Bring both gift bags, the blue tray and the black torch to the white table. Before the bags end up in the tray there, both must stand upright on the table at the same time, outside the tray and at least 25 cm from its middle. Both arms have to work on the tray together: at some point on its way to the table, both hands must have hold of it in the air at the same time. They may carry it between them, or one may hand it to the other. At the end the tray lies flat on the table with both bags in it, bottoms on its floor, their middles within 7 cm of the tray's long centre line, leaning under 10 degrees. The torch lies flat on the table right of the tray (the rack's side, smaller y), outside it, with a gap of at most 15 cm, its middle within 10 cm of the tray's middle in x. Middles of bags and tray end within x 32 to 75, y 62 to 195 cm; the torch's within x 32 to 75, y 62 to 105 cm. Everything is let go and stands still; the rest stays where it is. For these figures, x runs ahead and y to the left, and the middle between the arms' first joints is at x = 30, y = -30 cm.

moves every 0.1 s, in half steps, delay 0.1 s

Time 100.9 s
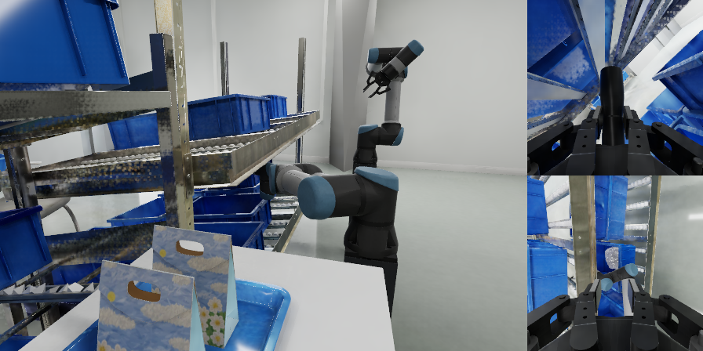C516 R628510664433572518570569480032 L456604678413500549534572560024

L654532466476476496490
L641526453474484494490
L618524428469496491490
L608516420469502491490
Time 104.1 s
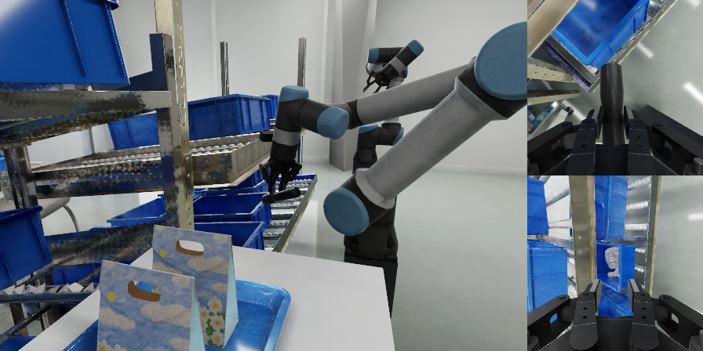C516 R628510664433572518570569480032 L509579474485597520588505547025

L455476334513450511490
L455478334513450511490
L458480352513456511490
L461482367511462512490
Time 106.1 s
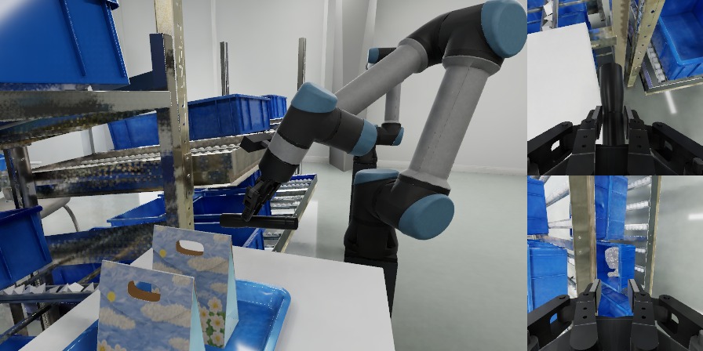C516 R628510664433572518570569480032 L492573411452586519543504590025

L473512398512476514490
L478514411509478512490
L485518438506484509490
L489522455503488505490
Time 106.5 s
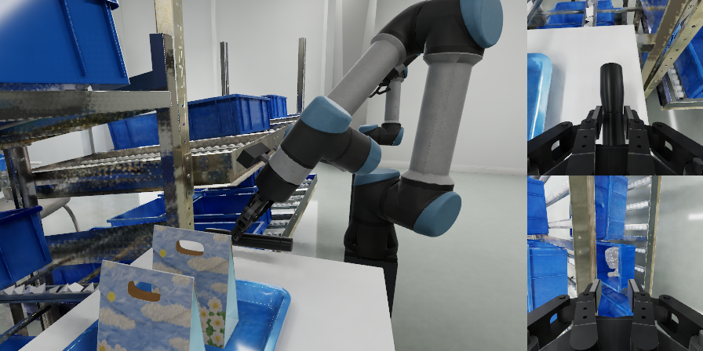C516 R628510664433572518570569480032 L489575396444581517531501595025

L494528477503494503490
L496530483
L497530488
L498528492
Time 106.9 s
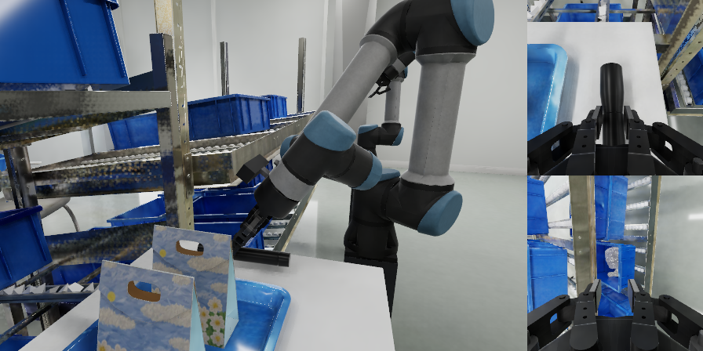C516 R628510664433572518570569480032 L487580391442579517527500596025

L499518496
L500510500
L502502500500500500524
L502502500500500500524
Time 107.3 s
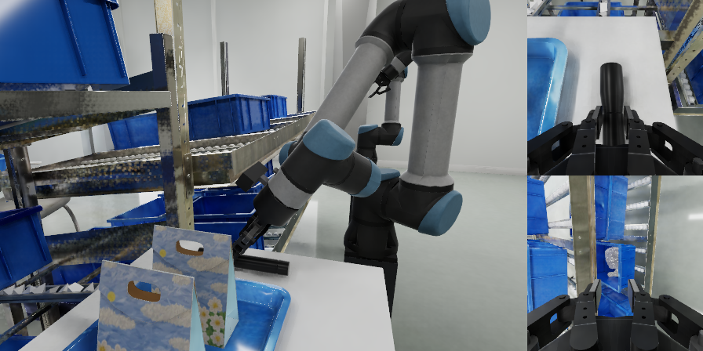C516 R628510664433572518570569480032 L487583390442579516527500596025

L502502500500500500524
L500502502500500500517
hold
hold
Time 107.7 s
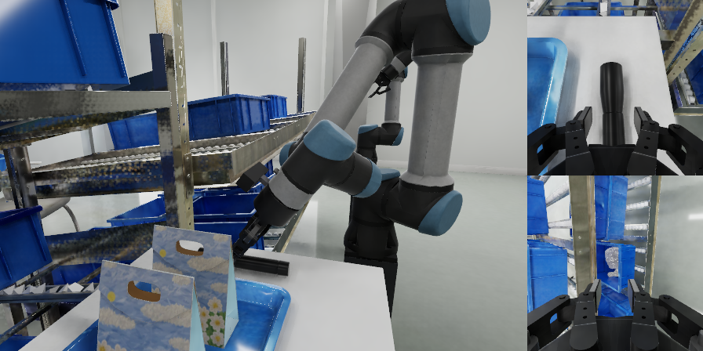C516 R628510664433572518570569480032 L487583390441579516527500596048

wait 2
L504476499
L506452499
L517422494
L527410491
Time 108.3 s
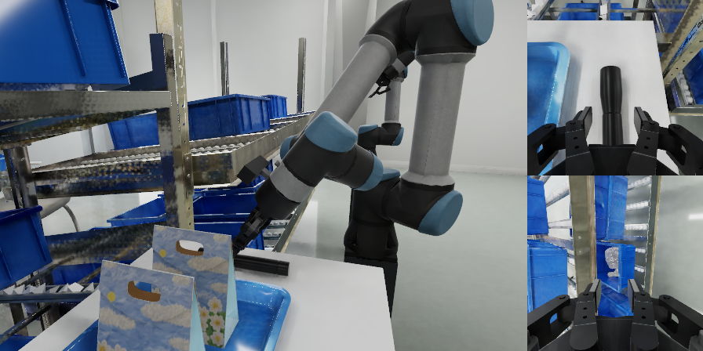C516 R628510664433572518570569480032 L488578390442580517527500596048

L546392485
L555384482
L563380480
L562382483
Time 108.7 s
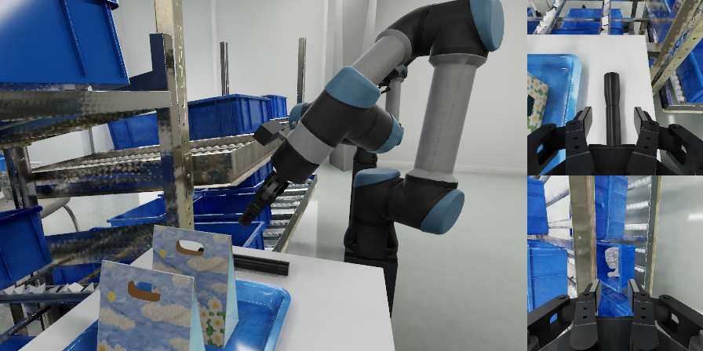C516 R628510664433572518570569480032 L496560388442580517527500596048

L550406486
L536426489
L517462494
L508480498
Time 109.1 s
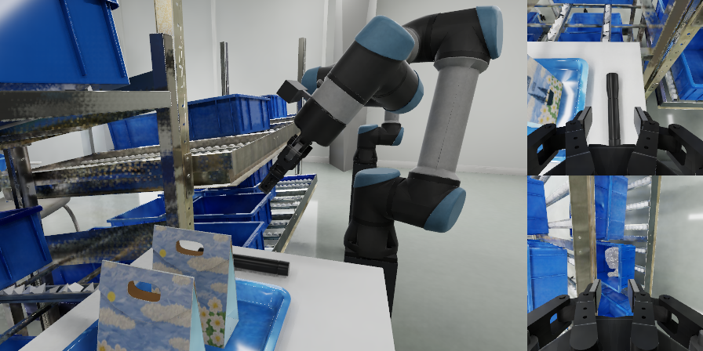C516 R628510664433572518570569480032 L505544385442580517527500596048

L500496500
hold
hold
hold
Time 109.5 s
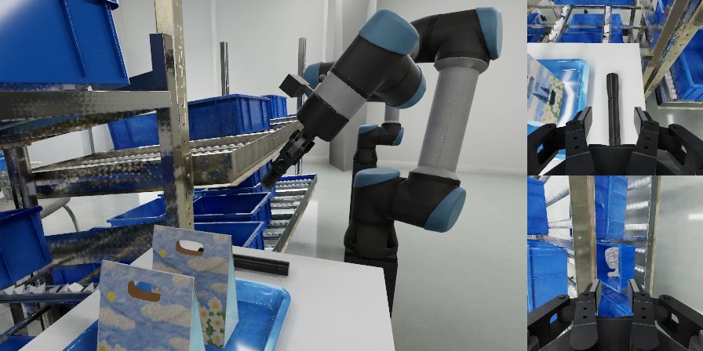C516 R628510664433572518570569480032 L505543385442580517527500596048

hold
hold
hold
hold
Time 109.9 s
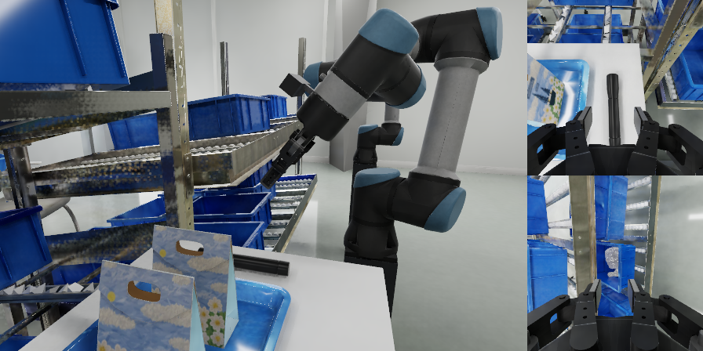C516 R628510664433572518570569480032 L505543385442579517527500596048

hold
hold
hold
hold
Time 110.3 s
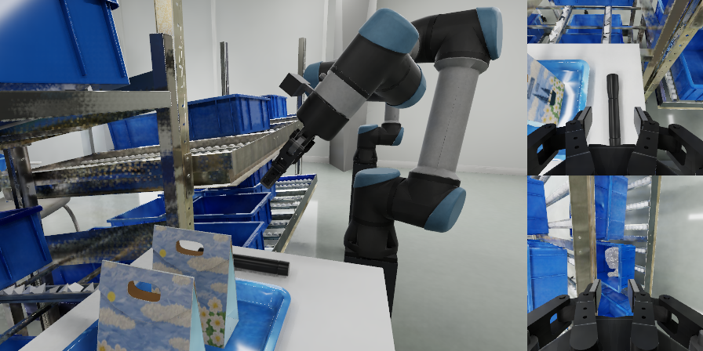C516 R628510664433572518570569480032 L505543385441579516527500596048

done
